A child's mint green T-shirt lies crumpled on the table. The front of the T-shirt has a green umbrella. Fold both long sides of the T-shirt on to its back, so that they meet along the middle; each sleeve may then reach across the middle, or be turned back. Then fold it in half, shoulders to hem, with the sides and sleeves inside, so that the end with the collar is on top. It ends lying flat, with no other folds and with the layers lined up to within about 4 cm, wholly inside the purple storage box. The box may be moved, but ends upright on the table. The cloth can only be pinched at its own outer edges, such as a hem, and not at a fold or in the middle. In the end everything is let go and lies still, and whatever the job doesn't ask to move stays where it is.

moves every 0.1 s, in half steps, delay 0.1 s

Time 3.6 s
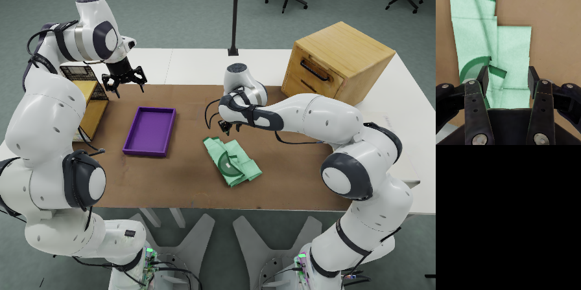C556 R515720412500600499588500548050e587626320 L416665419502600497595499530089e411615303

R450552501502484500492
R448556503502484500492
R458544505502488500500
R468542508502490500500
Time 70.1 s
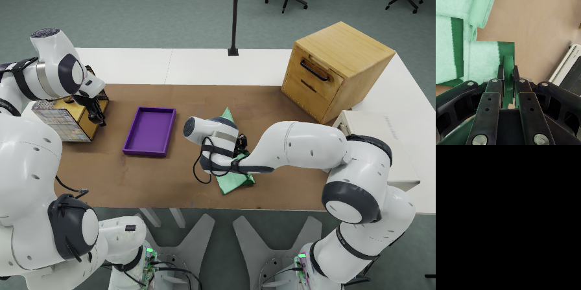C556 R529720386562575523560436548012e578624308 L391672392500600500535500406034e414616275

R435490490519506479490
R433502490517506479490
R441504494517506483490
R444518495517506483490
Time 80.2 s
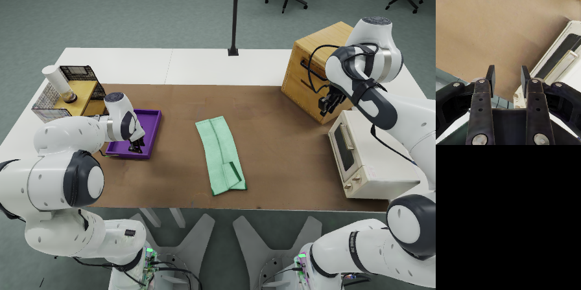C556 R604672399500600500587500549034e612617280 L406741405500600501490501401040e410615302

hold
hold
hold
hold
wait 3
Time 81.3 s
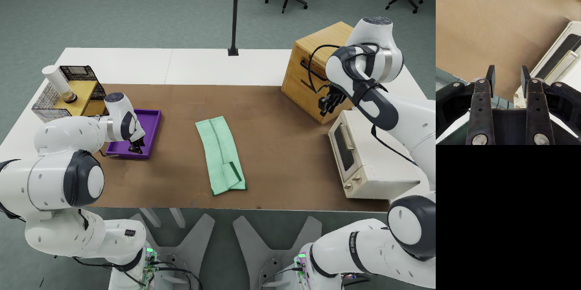C556 R604672399500600500587500549034e612617280 L406741405500600500490500401040e410615303

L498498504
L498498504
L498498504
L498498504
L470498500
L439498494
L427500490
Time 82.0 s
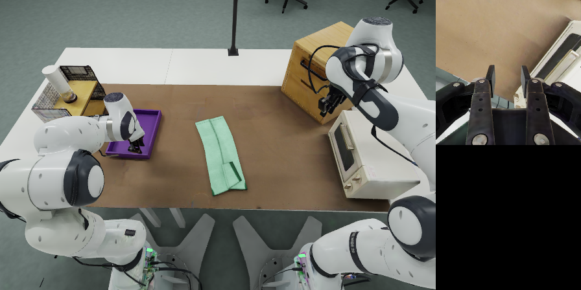C556 R604672398500600500587500549034e612617280 L404741405500600500490500400040e409615303

L417504487
L423506487
L435508488
L449518489
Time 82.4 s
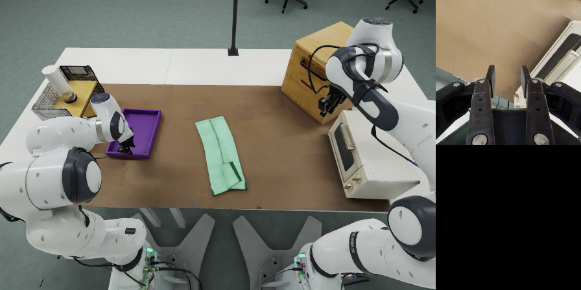C556 R604672398500600500587500549034e612617280 L392741404501600500491500400040e408615303

L461524492
L470526494498502502500
L480522495
L486522497
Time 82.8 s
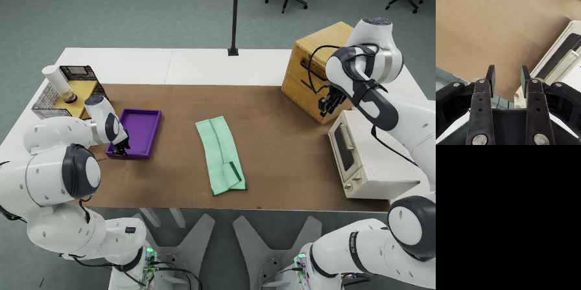C556 R604672398500600500587500549034e612617280 L387744403501600499491499400040e407615305

L490520499
L490520499
L492522498
L492522496
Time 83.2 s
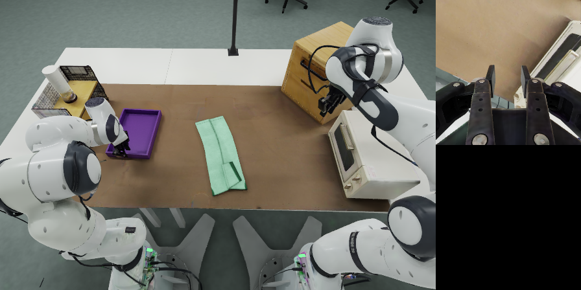C556 R604672398500600500587500549034e612617280 L387747403501600499491499400040e407616307

L492522496
L492516495
L494510494
L494506494
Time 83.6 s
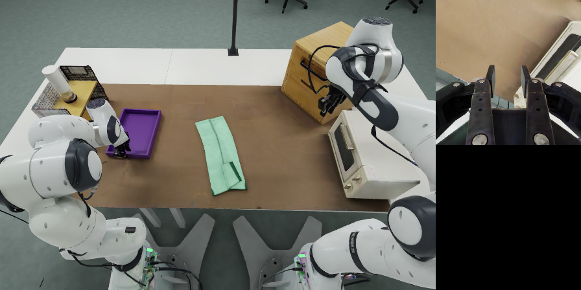C556 R604672399500600500587500549034e612617280 L387749403501600498491498400040e406616309

L494504494
L494504494502504502460
L494504494502504502460
L496504492502502502460
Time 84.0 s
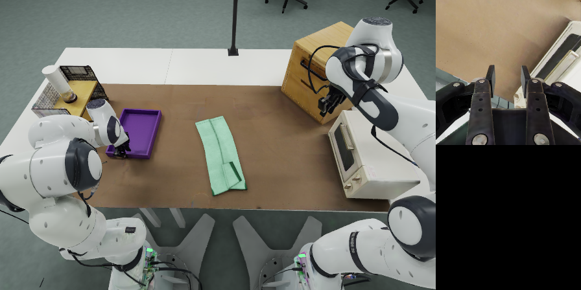C556 R604672399500600500587500549034e612617280 L386749404501600499491499400024e406616309

L498502492500502502476
L500500496500502502491
L500500496500502502491
L500500496500502502491
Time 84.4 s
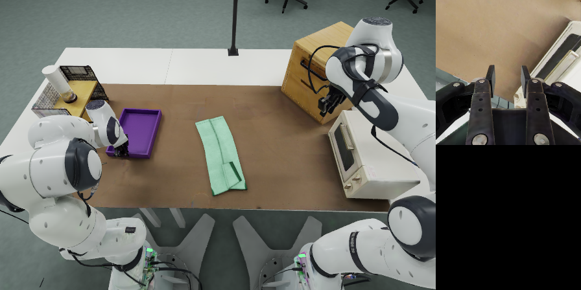C556 R604672399500600500587500549034e612617280 L386749403501600499491499400009e406616309

L500500496
L500500496
L500500496
L500500496
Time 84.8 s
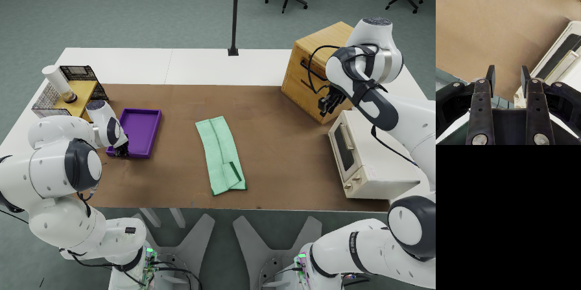C556 R604672399500600500587500549034e612617280 L386749403500600500490500401009e406616309

L500500496
L500500496
L500500496
L500500496
L500500496
L502500496
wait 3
L510492497500490500491
L518486499500482500491
L530482500500470500491
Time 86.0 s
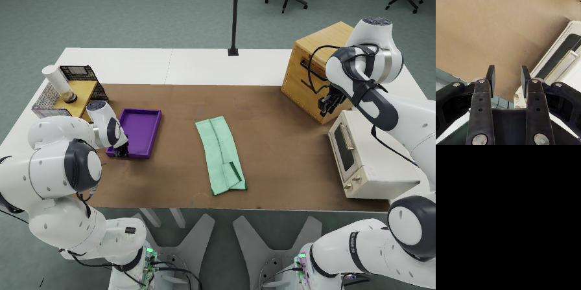C556 R604672399500600500587500549034e612617280 L386749403500600499492499400009e406616308

L542480503500462500491
L553482507500454500491
L557480511500448500491
L559480512500446500491
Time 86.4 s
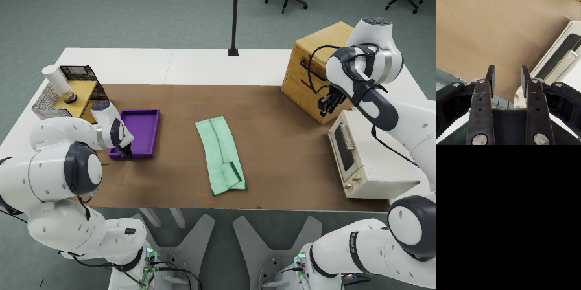C556 R604672399500600500587500549034e612617280 L391749402500600499509499400010e407616307

L559480514500444500491
L557482513500442498491
L555482513502442498491
L555482513502442498491
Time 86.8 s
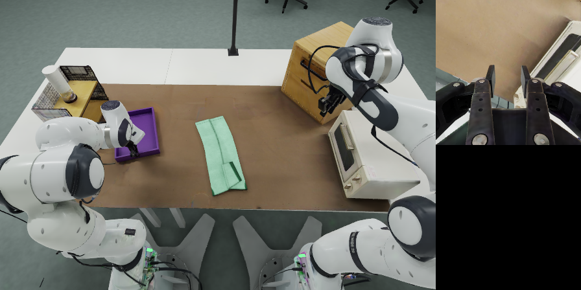C556 R604672399500600500587500549034e612617280 L400749402499600499534499406010e409616306

L557480513502442498491
L561480514502442498491
L563480514502442498491
L565480516502442496491
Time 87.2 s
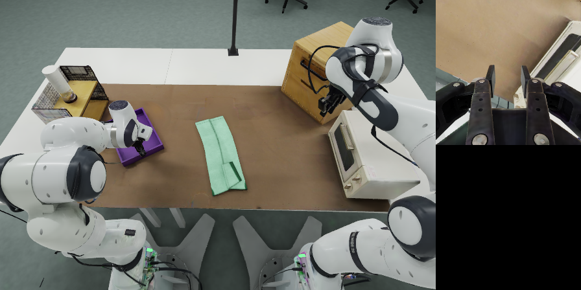C556 R604672399500600500587500549034e612617280 L408749402498600499562500421010e410616306

L567480518502442496491
L567480520502442496491
L569480522504442496491
L572480524504442496491
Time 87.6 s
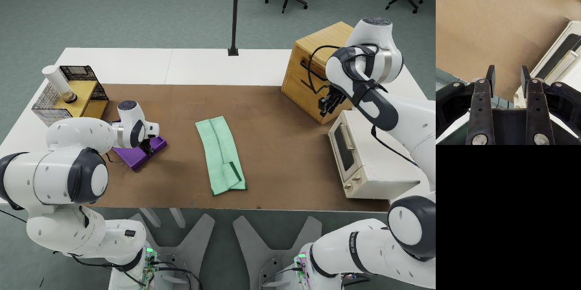C556 R604672399500600500587500549034e612617280 L414749402497600498579501438010e411616306

L572480524504442494491
L572480526504442494491
L574480528504442494491
L574480530504442494491
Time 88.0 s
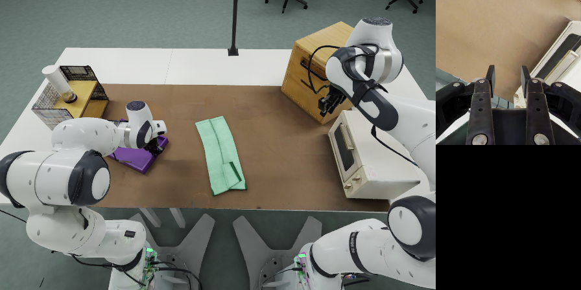C556 R604672399500600500587500549034e612617280 L422749402497600499593502462010e413616306

L576480533504442494491
L578480535504442494491
L578480537504442494491
L579480539504442492491
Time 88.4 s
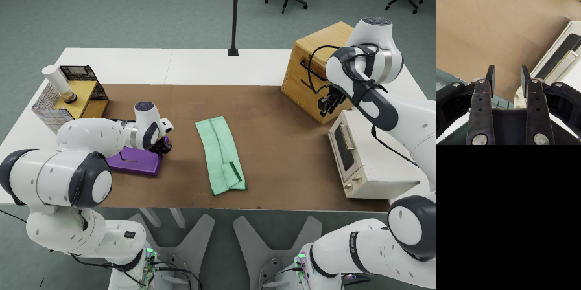C556 R604672399500600500587500549034e612617280 L430749401497600499599503489010e414616306

L579480539502444492491
L574484538502448492491
L572488538502454492491
L562492534502462492491
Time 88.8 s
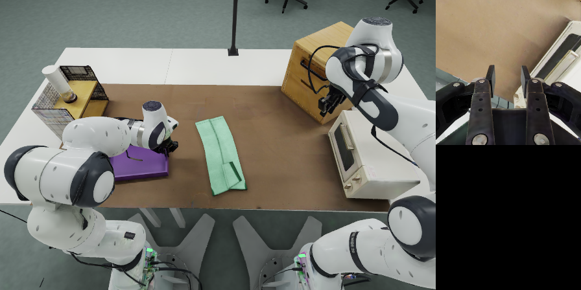C556 R604672399500600500587500549034e612617280 L437749402497600499598503518010e415616308

L556498533502470494491
L546498531502480494491
L538498530502486494491
L534498530502492494491
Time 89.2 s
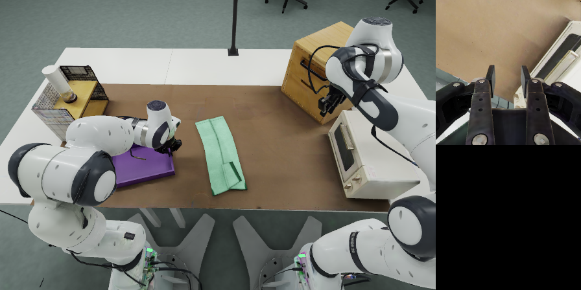C556 R604672399500600500587500549034e612617280 L440749402497600499596503528009e416616309

L532498530502494494491
L532498530502494494524
L530498530502494494524
L528498526500496494524
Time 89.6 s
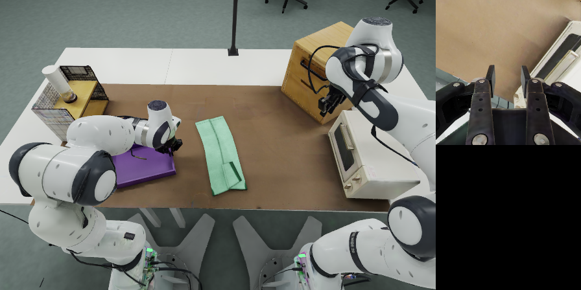C556 R604672399500600500587500549034e612617280 L441749403497600499595503530014e416617309

L521500521500498494515
L511500511
L504500502
hold
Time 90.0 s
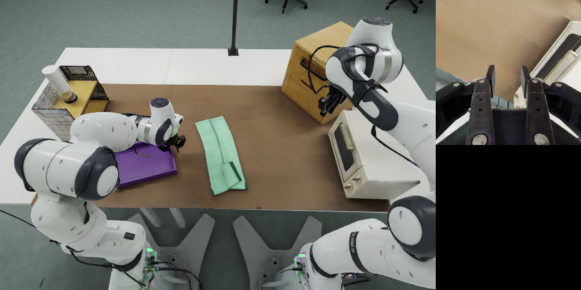C556 R604672399500600500587500549034e612617280 L445749406499600500595501532033e416617312

L498498496
L498498496
L496498496
L496498496
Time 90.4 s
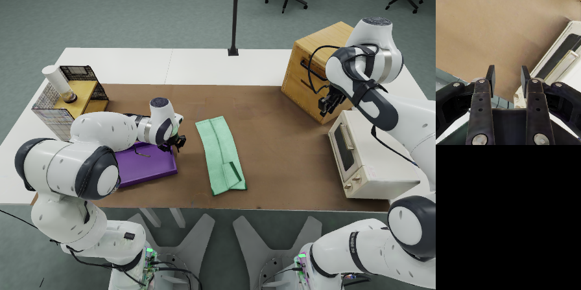C556 R604672399500600500587500549034e612617280 L445749407500600499595500532033e416617313

L496498496
L496458496
L496418498
L496420496
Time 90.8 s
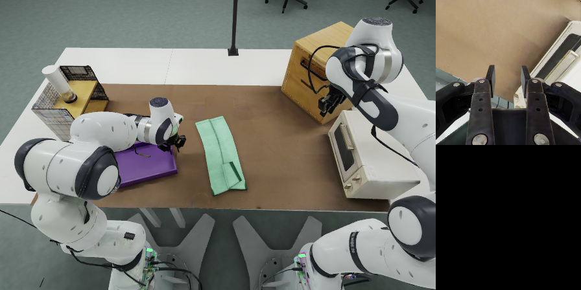C556 R604672399500600500587500549034e612617280 L445747407501600499595499531033e416617311

L496434494
L493462490
L493484486
L491494487
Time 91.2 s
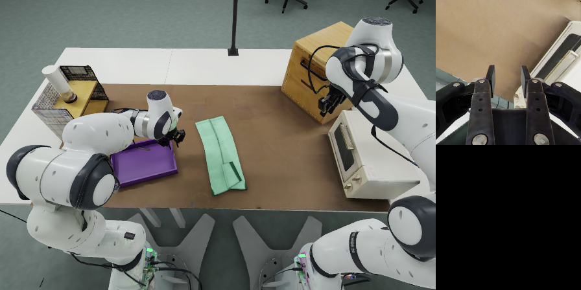C556 R604672399500600500587500549034e612617280 L446740408501600501595499531033e416616307

L491496489
L493494490
L494494494
L496494498
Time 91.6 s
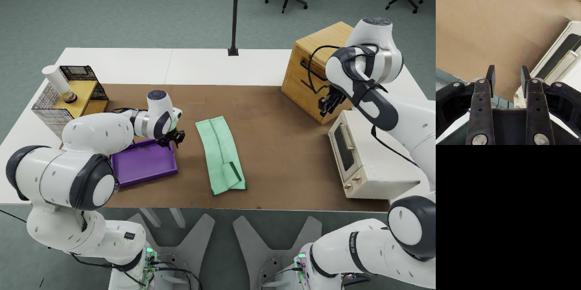C556 R604672399500600500587500549034e612617280 L445740406500600499595500531033e416616306

L496496498
hold
hold
hold
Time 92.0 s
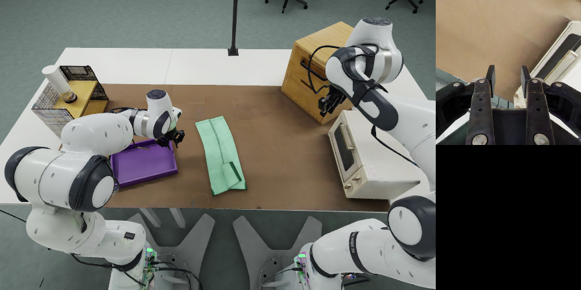C556 R604672399500600500587500549034e612617280 L445739406500600499595500531033e416616306

hold
L513502517500516500500
L530502536500532500500
L545500553500544500500
L556504567500550500500
L563508574498554502500
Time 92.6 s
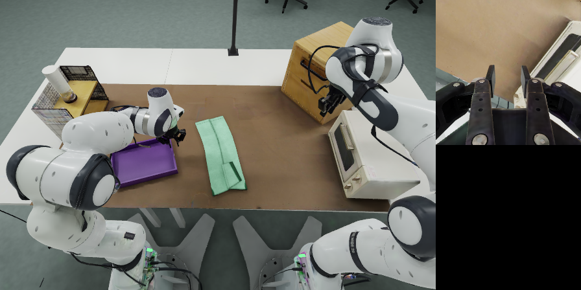C556 R604672399500600500587500549034e612617280 L447737409501600500599499517033e416616308

L561514576498554504500
L561514578498556504500
L559516579498556504500
L559516581498556502500
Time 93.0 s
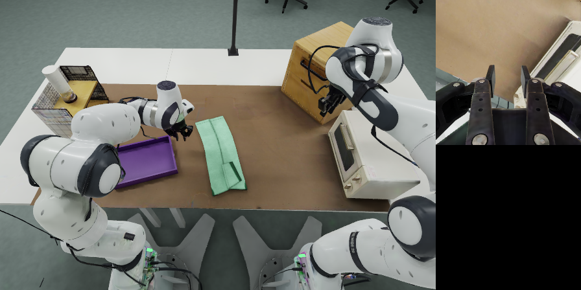C556 R604672399500600500587500549034e612617280 L456737419501600501599499486033e418619317

L559514581498554502500
L559516581498554504500
L561516578498554504500
L563516578498554504500
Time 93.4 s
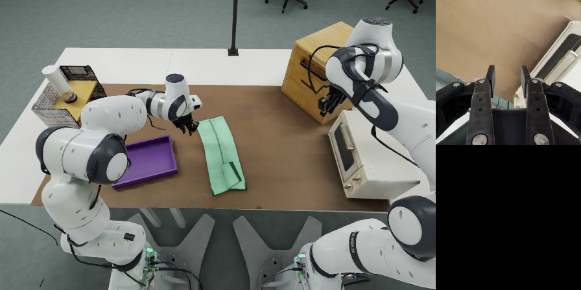C556 R604672399500600500587500549034e612617280 L463736427502600500593499463033e419622325

L563518580498556504500
L561518580498556504500
L561518582498554502500
L561520582498554502500
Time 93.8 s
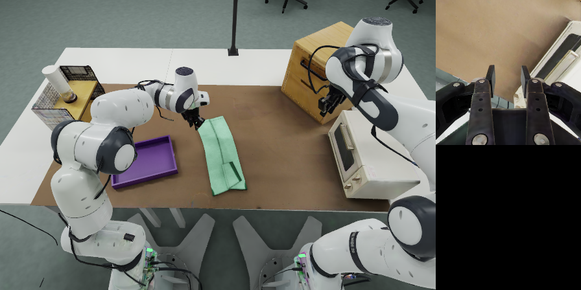C556 R604672399500600500587500549034e612617280 L471736437501600500577499436033e421628336

L561520582498554502500
L561522582500554504500
L561522582500554504500
L561524580500554502500
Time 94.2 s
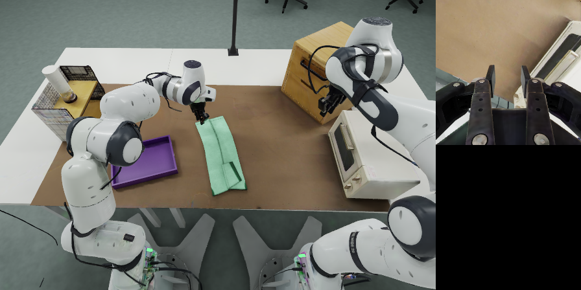C556 R604672399500600500587500549034e612617280 L479735446501600500556499417033e423635344

L561524582498552502500
L557532579498548502500
L551538573500544502500
L542542560500532502500
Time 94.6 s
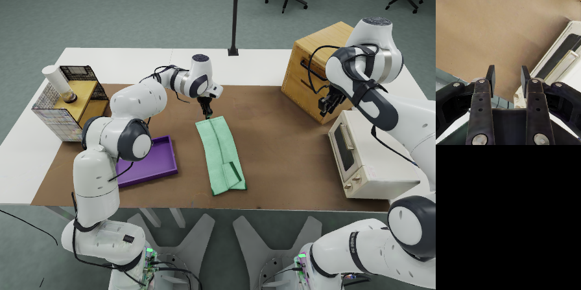C556 R604672399500600500587500549034e612617280 L486735454501600499533499405033e426643352

L531550546500522504500
L522550537500514504500
L516550529500510504500
L512546525500508504500
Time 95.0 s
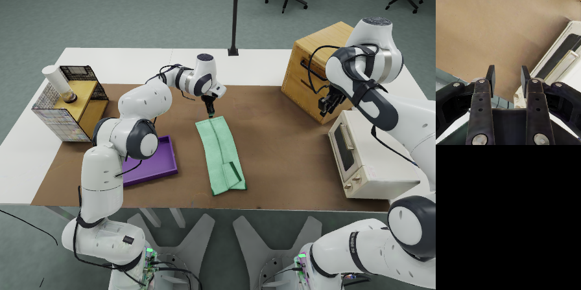C556 R604672399500600500587500549034e612617280 L489739458502600499524499403033e428649357

L509544521500506504500
L509542519500506504500
L511542517502506504500
L511542517502504504500
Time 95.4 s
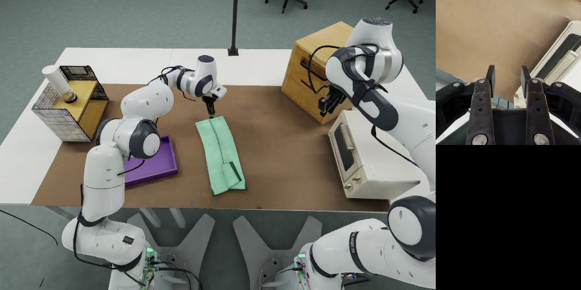C556 R604672399500600500587500549034e612617280 L490742460502600498520498402033e429653358

L509538515
L509532515
L507528516
L507526516
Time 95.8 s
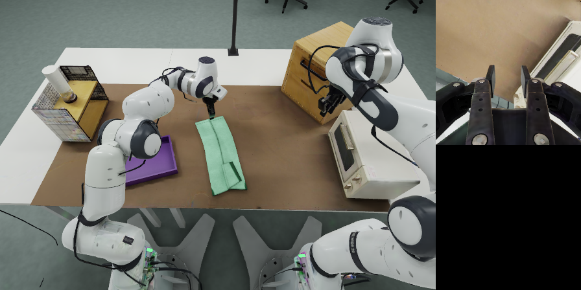C556 R604672399500600500587500549034e612617280 L490744460502600498520498402033e429654359

L507526516
L509524513
L509518509
L506508508
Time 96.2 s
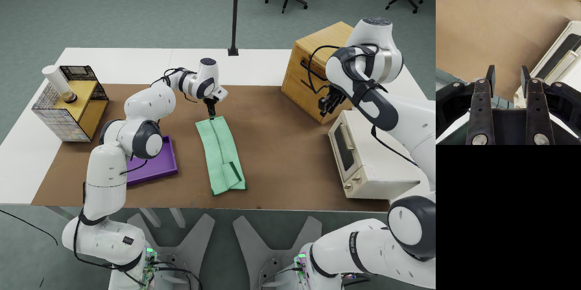C556 R604672399500600500587500549034e612617280 L491746461500600499518499402033e430656360

L502500506
L500496504
L500496502
hold
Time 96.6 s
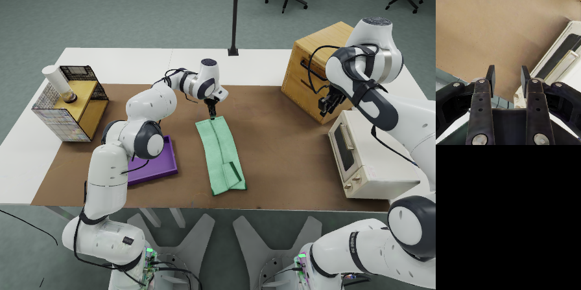C556 R604672399500600500587500549034e612617280 L491747462500600499519499402033e431657361

hold
hold
hold
L488504495500492502500
L478506493500484502500
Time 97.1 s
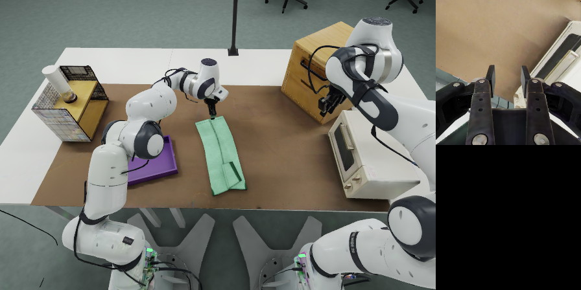C556 R604672399500600500587500549034e612617280 L491747462500600500520499402033e431657361

L476514493500482502500
L473520492500486502500
L475518489498490500500
L479518489498494500500
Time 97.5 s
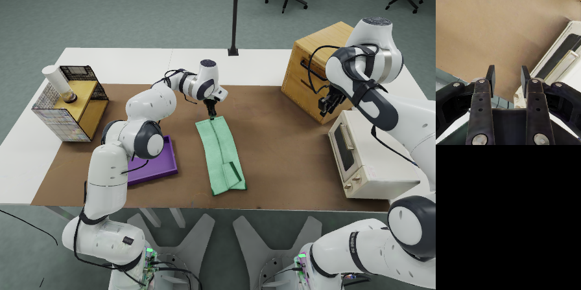C556 R604672399500600500587500549034e612617280 L490749462500600500528500404033e430657361

L483516489
L487518489
L487520491
L489518491
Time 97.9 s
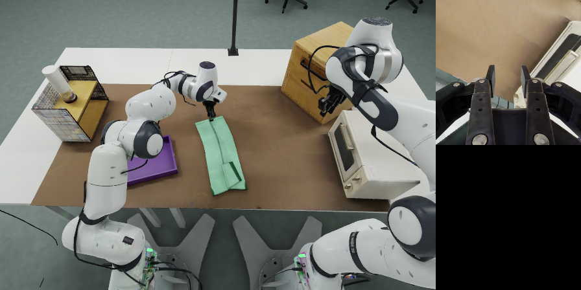C556 R604672399500600500587500549034e612617280 L489751462500600500529500404033e430657361

L490512493
L490508493
L490506493
L490506493
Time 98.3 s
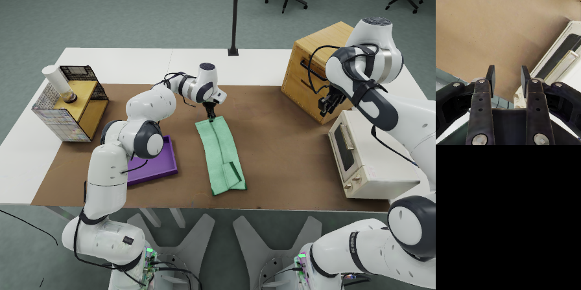C556 R604672399500600500587500549034e612617280 L489752462500600500529500404033e430657361

L490506493500498500466
L490504493500498500466
L491504491498498500467
L491506489498500500482
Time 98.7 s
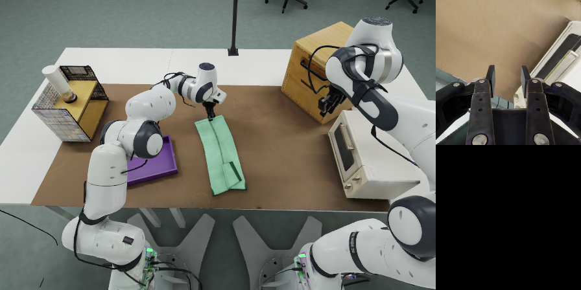C556 R604672399500600500587500549034e612617280 L488752462500600500530500404012e430657361

L495504488498500500488
L495504488498500500488
L495504488496500500488
L497504490
